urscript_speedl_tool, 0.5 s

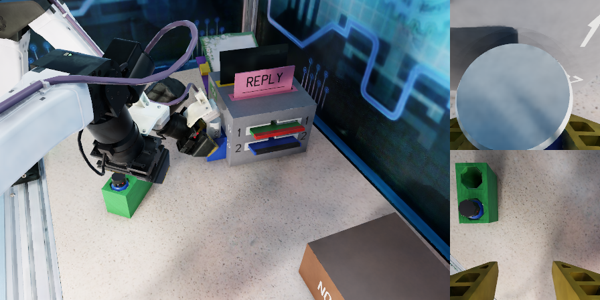R -125 460 446, 11 94 32, 95 -1 -31, 43. L -15 610 704, 76 60 24, 30 0 -95, 46. Camera 658, 2 67 74, 100 -3 0

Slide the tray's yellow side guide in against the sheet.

speedl(in_tool([0.000, 0.000, 0.000, 0.00, 0.00, 0.00]), a=5) # right
rq_move(135) # right
speedl(in_tool([-0.015, 0.001, -0.019, 0.06, 0.00, -0.03]), a=5) # left
rq_move(252) # left
